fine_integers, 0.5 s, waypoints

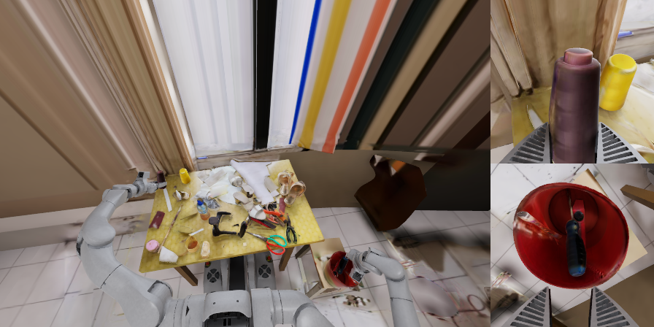R 220 -642 3, 29 -24 -93, 64 77 0, 45. L 738 477 142, 70 -19 -68, -24 -97 2, 50. Camera -77 -61 1121, 69 -3 -72, -6 -100 -3
21964,-64204,277,9452,26104,-1834,4490,73810,47675,14163,27605,-3218,11905,5044

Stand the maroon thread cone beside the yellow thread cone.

21963,-64210,264,9470,26096,-1833,4558,83886,46633,10650,25854,-1061,17147,3276
